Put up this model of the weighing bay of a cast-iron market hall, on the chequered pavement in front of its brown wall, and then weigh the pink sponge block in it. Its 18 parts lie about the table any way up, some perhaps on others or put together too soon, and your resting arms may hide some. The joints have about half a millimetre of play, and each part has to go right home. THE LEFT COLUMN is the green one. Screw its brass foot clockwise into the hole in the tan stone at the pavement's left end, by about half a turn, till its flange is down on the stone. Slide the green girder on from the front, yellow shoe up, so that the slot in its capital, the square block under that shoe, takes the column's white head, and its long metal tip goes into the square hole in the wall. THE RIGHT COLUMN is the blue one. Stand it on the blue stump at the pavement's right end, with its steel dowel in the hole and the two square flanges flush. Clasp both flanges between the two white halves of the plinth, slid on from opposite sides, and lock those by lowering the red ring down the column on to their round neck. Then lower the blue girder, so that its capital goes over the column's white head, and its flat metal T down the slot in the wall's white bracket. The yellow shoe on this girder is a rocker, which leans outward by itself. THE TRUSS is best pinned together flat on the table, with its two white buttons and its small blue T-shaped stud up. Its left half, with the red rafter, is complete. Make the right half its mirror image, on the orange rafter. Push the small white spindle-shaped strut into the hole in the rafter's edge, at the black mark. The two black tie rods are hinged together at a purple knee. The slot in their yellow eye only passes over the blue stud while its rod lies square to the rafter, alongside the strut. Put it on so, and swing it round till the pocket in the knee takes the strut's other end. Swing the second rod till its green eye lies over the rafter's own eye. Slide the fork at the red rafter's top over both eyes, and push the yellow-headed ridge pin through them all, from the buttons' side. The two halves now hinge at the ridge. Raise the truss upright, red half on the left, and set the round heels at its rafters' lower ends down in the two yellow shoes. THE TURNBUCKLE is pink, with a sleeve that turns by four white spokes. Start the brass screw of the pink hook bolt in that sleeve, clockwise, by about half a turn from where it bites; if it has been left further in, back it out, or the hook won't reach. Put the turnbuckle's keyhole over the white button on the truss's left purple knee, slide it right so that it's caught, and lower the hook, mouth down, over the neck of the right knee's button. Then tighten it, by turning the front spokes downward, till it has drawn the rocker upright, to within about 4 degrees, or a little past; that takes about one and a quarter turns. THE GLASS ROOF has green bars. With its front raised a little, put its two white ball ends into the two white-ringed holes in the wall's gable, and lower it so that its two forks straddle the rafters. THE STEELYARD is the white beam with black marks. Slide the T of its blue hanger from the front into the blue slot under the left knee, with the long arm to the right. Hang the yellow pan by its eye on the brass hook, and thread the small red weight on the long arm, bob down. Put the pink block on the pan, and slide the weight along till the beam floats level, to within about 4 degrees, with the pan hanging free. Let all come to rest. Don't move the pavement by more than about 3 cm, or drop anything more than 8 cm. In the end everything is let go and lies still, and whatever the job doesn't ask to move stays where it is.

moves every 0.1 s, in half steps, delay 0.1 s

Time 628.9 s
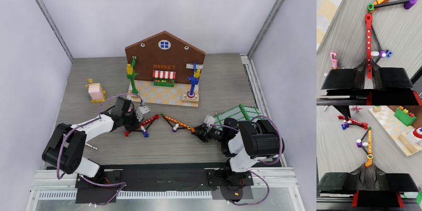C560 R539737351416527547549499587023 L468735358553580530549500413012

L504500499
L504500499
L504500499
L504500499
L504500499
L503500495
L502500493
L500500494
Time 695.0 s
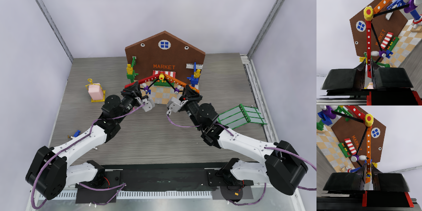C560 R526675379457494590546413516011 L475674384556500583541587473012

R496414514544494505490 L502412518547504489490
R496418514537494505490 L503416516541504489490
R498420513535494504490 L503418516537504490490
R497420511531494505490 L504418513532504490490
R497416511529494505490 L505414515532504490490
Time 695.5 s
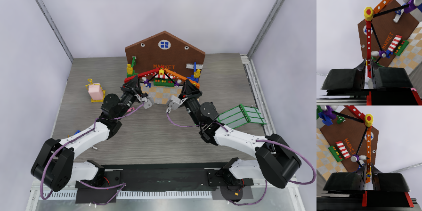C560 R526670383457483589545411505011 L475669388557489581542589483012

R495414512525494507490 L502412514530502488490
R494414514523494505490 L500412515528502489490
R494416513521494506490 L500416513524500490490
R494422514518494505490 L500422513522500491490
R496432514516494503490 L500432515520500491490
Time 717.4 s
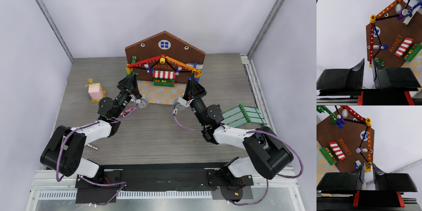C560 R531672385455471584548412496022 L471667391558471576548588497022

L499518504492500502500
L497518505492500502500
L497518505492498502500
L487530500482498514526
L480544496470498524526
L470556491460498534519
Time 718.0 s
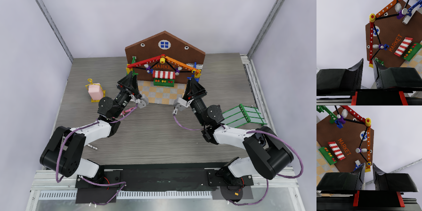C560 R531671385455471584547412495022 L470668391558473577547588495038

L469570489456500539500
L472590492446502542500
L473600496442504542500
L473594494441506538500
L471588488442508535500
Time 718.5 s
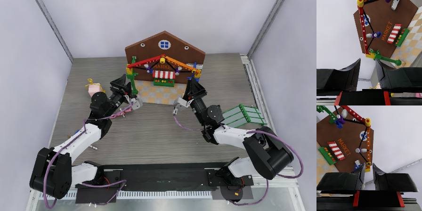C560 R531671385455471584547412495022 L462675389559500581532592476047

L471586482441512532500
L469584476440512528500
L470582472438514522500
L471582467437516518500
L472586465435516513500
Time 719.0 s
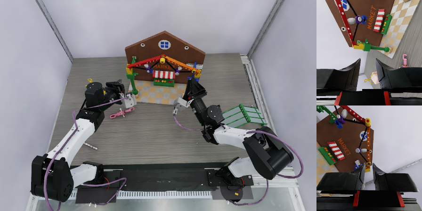C560 R531671385455471584547412495022 L454685387558532575519584449047

L471592463433516507500
L472592459431516501500
L473584456434518496500
L475576455436518489500
L478572452438516484500
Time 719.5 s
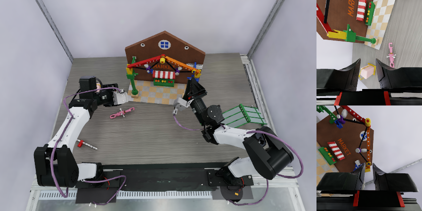C560 R531671385455471584547412495022 L445697385558557558515562423047

L480568450438516478500
L482564449441514473500
L484558450443512468500
L486554450447510465500
L490550451449506460500
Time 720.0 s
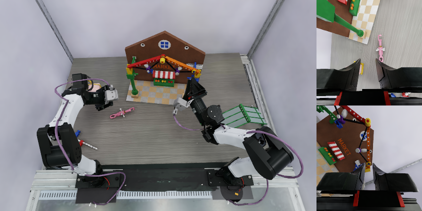C560 R531671385455471584547412495022 L437710381565566538520533408047

L492546454452504456500
L504528461465504463500
L519524469473506469500
L530518476483506474500
L532520481484504476500
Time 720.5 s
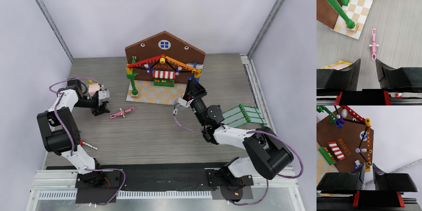C560 R531671385455471584547412495022 L432719378574562526525511404047

L528522483484504478500
L529524480486504482500
L531522479488504483500
L532522481489504485500
L532520483489502485500
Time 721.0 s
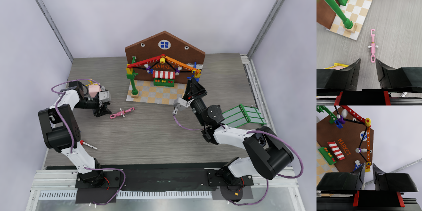C560 R531671385455471584547412495022 L433723378576560525525508403047

L533520485487502485500
L536522482487504485500
L534518483487504485500
L529514480487504485500
L527510479487504485500
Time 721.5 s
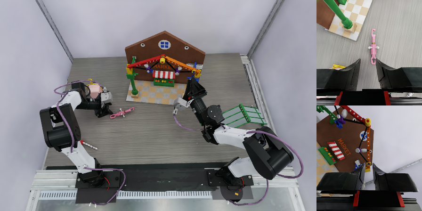C560 R531671385455471584547412495022 L434725378576560525525509404047

L526508477487504485500
L526508477485504486500
L526508475485504486500
L526508475485504486500
L526506475485504486500
L526506475485504486500
L526506475485504486500
L526506475485504486500
L526506475485504486500
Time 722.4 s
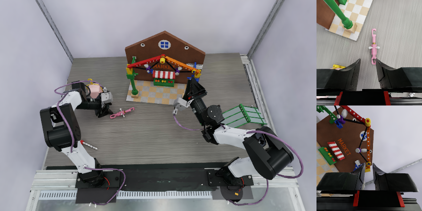C560 R531671385455471584547412495022 L435725379576559525525509404047

L524506477486502488500
L519504481489502491500
L510500486492500494500
L505500490494500496500
L503500491494500496500
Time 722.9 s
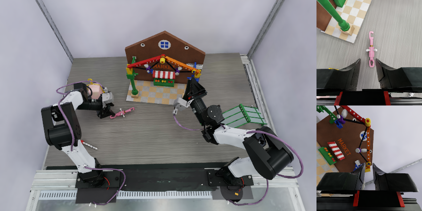C560 R531671385455471584547412495022 L437726377579557522524505403047

L503500491495500497500
L501502491
L502500493
L502500493
L502500493
L501500491
L502500493
L502500493
L500500494
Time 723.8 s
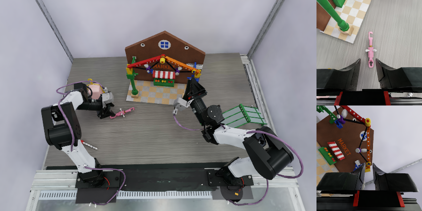C560 R531671385455471584547412495022 L438726377580556522524503403047

L500500494
L500500494
L501500496
L501500496
L501500496
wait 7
L508514499497500499500
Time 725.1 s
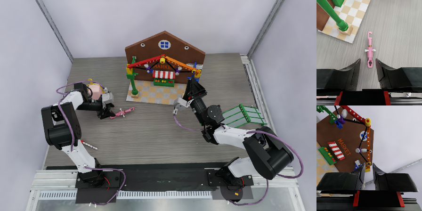C560 R531671385455471584547412495022 L438726376580556521524502403047

L515524500
L515526501
L515526508499500498500
L511522515
L507518517
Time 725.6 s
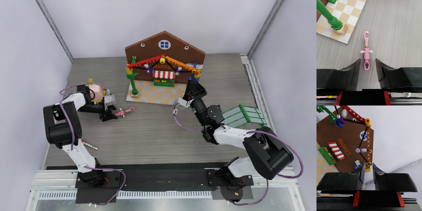C560 R531671385455471584547412495022 L440730374581556518524497403047

L509518514
L509516516
L507514515
L507514515
L507514515
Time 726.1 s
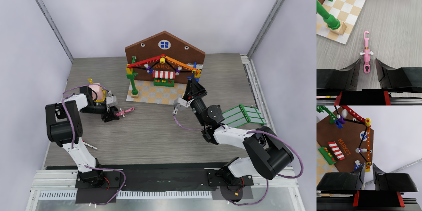C560 R531671385455471584547412495022 L442733374581556518524497403047

L507514515
L507510515
L502506514
L500502513
L499502511
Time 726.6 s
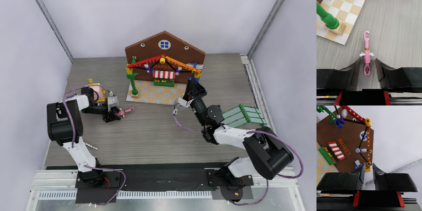C560 R531671385455471584547412495022 L443735375581556518524497403047

L499502511
L499502511
L501502510
L501502510
L501502510
L501502510
L501502510
L501502508
L500502506
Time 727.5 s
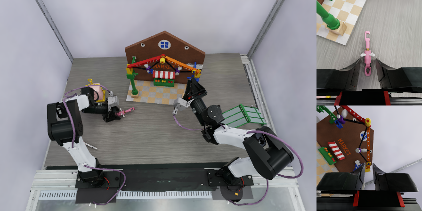C560 R531671385455471584547412495022 L443735375581556519524498403047

L499500504
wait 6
L499500503503498501500
L499502503507498502500
L499502503509498503500
L499498504512498505500
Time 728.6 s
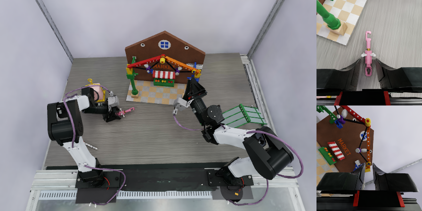C560 R531671385455471584547412495022 L443736376581555520525499403047

L498492507510498505500
L497492505508498506500
L495492504506498506500
L493492504506500506500
L492492502506500506500
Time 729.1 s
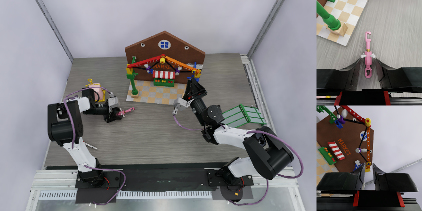C560 R531671385455471584547412495022 L444736376581554522526501403047

L492492502506500506500
L492492502506500506500
L492492502506500506500
L492492502506500506500
L492494502506500506500
L492494502504500507500
L493494504504500507500
L493496504504500505500
L495496504504500505500
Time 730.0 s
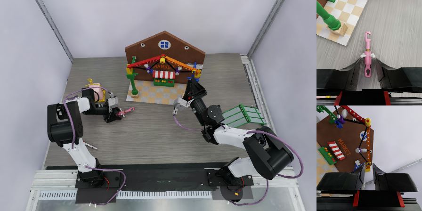C560 R531671385455471584547412495022 L443736376581555523526502403047

L495494504504500505500
L495494504504500505500
L495494504504500505500
L495494504
L495496504
L495496504
L497498503
hold
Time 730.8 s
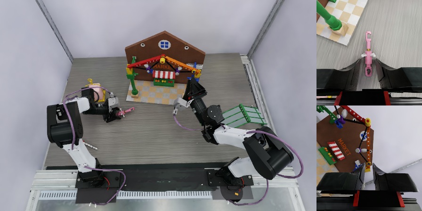C560 R531671385455471584547412495022 L443735376580555523526503403047

hold
hold
L499500503503500501460
L499498503503500501460
L499498503503500501464
L499498503502500499481
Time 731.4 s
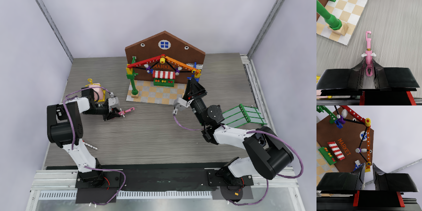C560 R531671385455471584547412495022 L443735376580556523526503403020

L501498502502500499481
L501498502502500499481
R499500492490492507518
R500500485480482515518
R499500477472476524513
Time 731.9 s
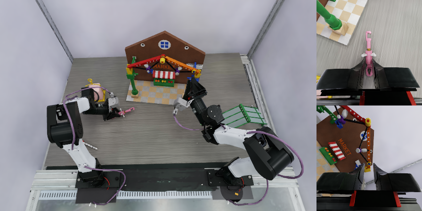C560 R531671385454471584549413497033 L443735376579556523526504404020

R498506475466472526500
R498522480458472526500
R496536482453470524500
R494536483451470524500
R494532481451470524500
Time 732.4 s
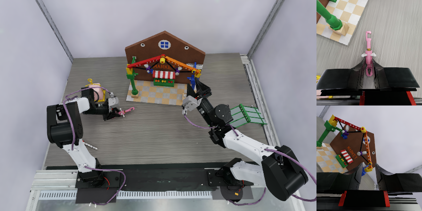C560 R531668379446475580562424518040 L443735377579556524526504404020

R492526482449472525500
R491518480450474527500
R491508480452474528500
R491504480452476528500
R493504479452478528500
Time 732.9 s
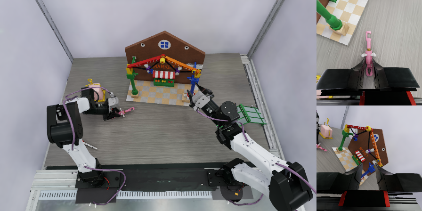C560 R531672375437487577568443546040 L443735377579556524526504404020

R493502479450478527500
R495500478450478529500
R495500478450480529500
R494502475450480529500
R493500473450482527500
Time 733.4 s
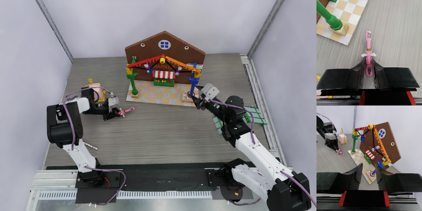C560 R531673371430497572569471566040 L443735377579556524526504404020

R495496472452482526500
R496492474452484528500
R498492473452484528500
R498494473450484527500
R496490474454486525500 L501470497
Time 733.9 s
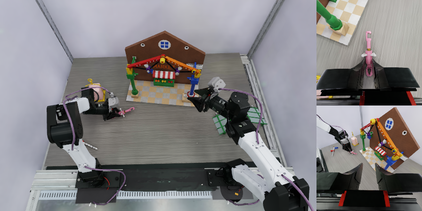C560 R530674366424505565566503576040 L443735377579556524526504404020

R496490476457488524500 L501440497
R496494480462488520500 L501426497
R499494484464490518500 L504410501501502502490
R500492485464490518500 L508408498501504502490
R498490488468492517500 L511422490
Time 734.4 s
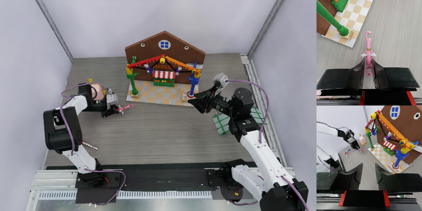C560 R530674362420509559559530575040 L443724377579556525526508404020

R499492484464492518500 L529430480506510511490
R500494481458492520500 L546440473514516518490
R500492487467492515500 L539460477512514517490
R500492487465492515500 L539464477517514520490
R500492485462492519500 L536476476517512522490
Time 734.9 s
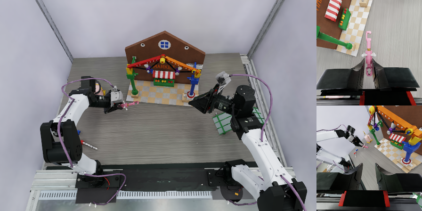C560 R530674358417512554552551568040 L451709374579557523515520403020

R501492483456492520500 L547476470525514526490
R502490480453492524500 L560464470533516525490
R501490485464492518500 L534474489525506519490
R501490485464492518500 L531474498528502516490
R501488483461492517500 L534476500530502514490
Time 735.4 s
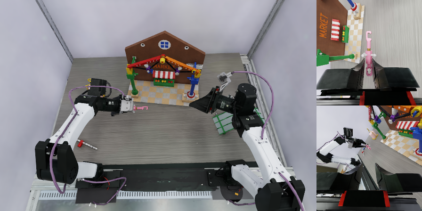C560 R530674355414515548543572555040 L463701366577560523499537407020

R500488487469494514500 L528484502525500513490
R502488487467494515500 L540468500530504509490
R501490485463494516500 L542460505536500507490
R503490489469494514500 L534472508530498507490
R502490487465494515500 L543464503533500504490
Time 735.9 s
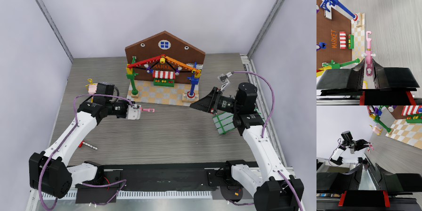C560 R530674352411516543535585540040 L472696361576559527489552415020

R501488485463494516500 L542456507537498498490
R503488489469494514500 L537464511533496498490
R502490487465494515500 L546456506536498495490
R504490486463494516500 L550446511539496490490
R502490487467494515500 L545454515535494491490
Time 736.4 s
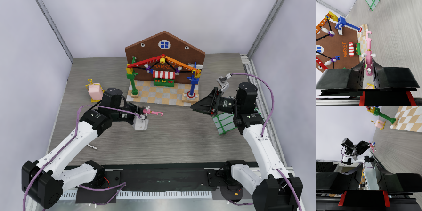C560 R529673349409517538527594523040 L482690355579553531483567428020

R504492486465494515500 L550446511535494485490
R504494486463494516500 L551440515536492480490
R504496486465494515500 L547442514534492481490
R504500486464494514500 L546442513531492478490
R502504487468494512500 L538442519527490479490
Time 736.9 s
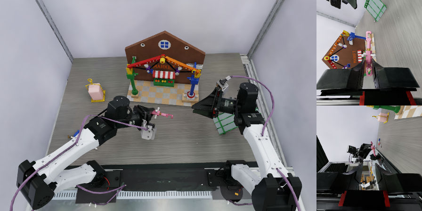C560 R530671347407515534518598506040 L492684350585541533484579441020

R503506489470494512500 L534446521524490477490
R503508491472496511500 L530448520521490481490
R504508492475496508500 L526456521519490481490
R504508494479496507500 L521462520515490482490
R505506496487496504500 L514470523512488486490
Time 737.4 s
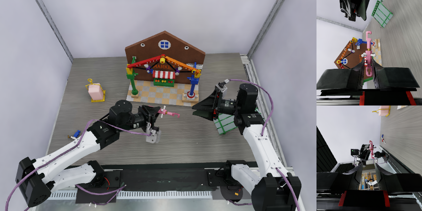C560 R529670345406515530513599492040 L498678349589531535490586450020

R506506492476496510500 L508476525509488489490
R504506486464494514500 L504478526506488492490
R504508486466494513500 L502482525504488492490
R503506484461494515500 L502484525504488494490
R505502482457494518500 L502486525504488494490
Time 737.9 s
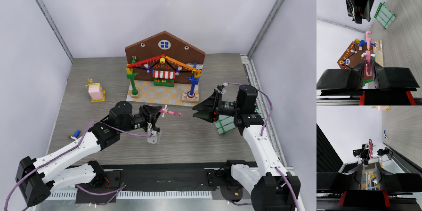C560 R530671343405514527508597479040 L500676349589527535492588452020

R506502486465494515500 L502486525504488494490
R505500488478494511500 L503486522504488494490
R504494494492496507500 L503484522504490494490
R503496495 L503484522504490494490
R503498497 L502484525504490492490
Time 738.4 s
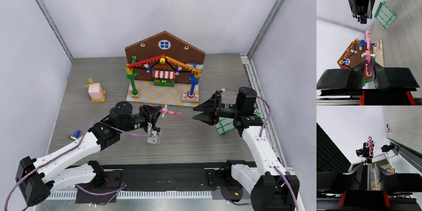C560 R530671342404512524503593463040 L500676349589527536492588453020

R503500497 L502484525504490492490
R503500497 L501486523504490494490
R503502497 L503486522504490494490
R503502497 L503486522504490494490
R505502496 L501486523504490494490
R505502496 L501486523504490494490
R503502497 L501486523504490494490
R503502497 L501486523504490494490
R503502497 L501486523504490494490
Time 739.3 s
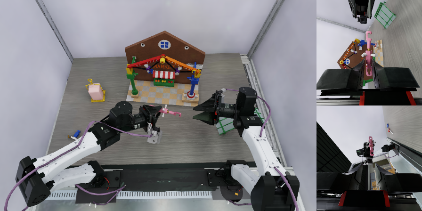C560 R530670342404512524502593463040 L500676349589527536492588453020

R503502497 L503488522503490495490
R503502497 L502492518501492496490
R503502497 L502494512501494497490
R503502497 L500490506
R504502499 L501492504
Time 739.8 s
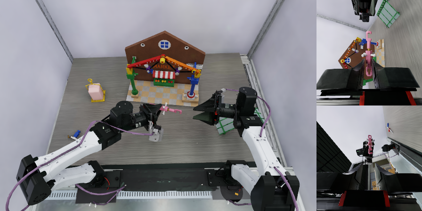C560 R530670341403511524502593462040 L500675351588525539495588454020

L499494504
L501494504
L501494504
L501494502
L501494502
L501494502
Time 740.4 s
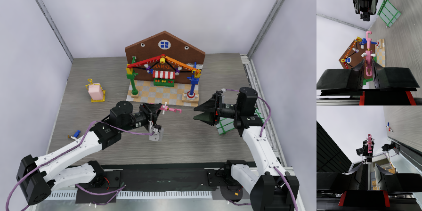C560 R530670341403511523501593463040 L500675351588525540496589454020

L501494502
L501494502
L501494502
L503494501
L503494501
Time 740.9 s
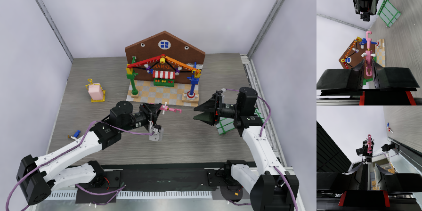C560 R530670341403511523502593463040 L500675351588525540496589454020

L503494501
L503494501
L503494501
L503496501
L503496501
L502496499
L502496499
L502496499
L502496499
L502496499
L502496499
L501496502
L501496502
L501496502
L501496502
L501496502
L501494502
L501494502
L501494502
L501494502
R490504501491504505500 L501494502
R480508502482508510500 L499494503
R466512507483508507500 L498496501
R460504513491508505500
R462492520503508501500
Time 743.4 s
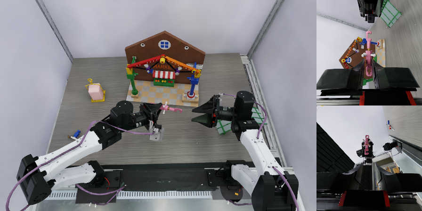C560 R528673341403510523499589454040 L500675352588525540496589454020

R476494523504510501500
R481502521503510501500
R483504518503508501500
R478506516502506499500
R478506516502506499500
